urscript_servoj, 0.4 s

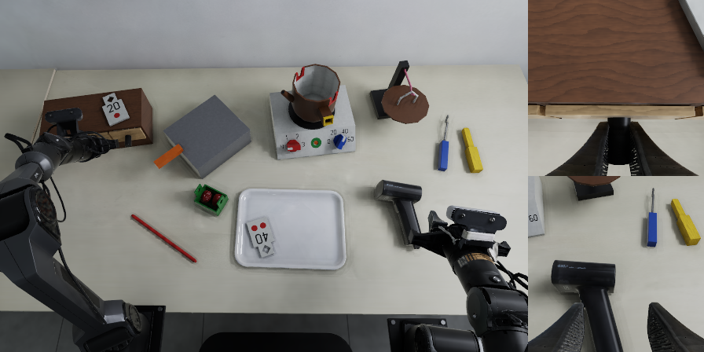R joints 3 39 -18 -1 23 2, 225 -325 176, 78 -7 -62, -10 -100 0, 45. L joints 24 113 -65 -32 18 44, 427 477 66, 54 10 -83, 18 -98 0, 15. Camera 0 -1 855, 41 5 -91, 5 -100 -3
servoj([0.0570, 0.6845, -0.3158, -0.0235, 0.3929, 0.0343]) # right
rq_move(138) # right
servoj([0.4116, 1.9752, -1.1431, -0.5530, 0.3221, 0.7661]) # left
rq_move(216) # left

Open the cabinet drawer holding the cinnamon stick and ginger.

rq_move(135) # right
servoj([0.4491, 1.8639, -0.9523, -0.7516, 0.2737, 1.0017]) # left
rq_move(227) # left
